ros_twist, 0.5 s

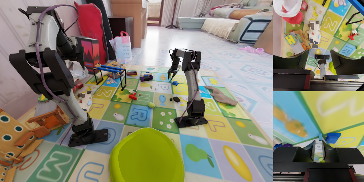R 456 -376 39, 2 -1 -100, -73 -68 -1, 25. L 270 356 300, 45 2 -89, 3 -100 -1, 87. Camera -300 100 550, 76 -14 -63, -17 -98 0

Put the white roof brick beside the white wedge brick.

right_twist: {linear: {x: -0.073, y: 0.249, z: 0.028}, angular: {x: 0.00, y: 0.06, z: -0.07}}
right_gripper: {position: 0.042}
left_twist: {linear: {x: 0.000, y: 0.000, z: 0.000}, angular: {x: 0.00, y: 0.00, z: 0.00}}
left_gripper: {position: 0.087}
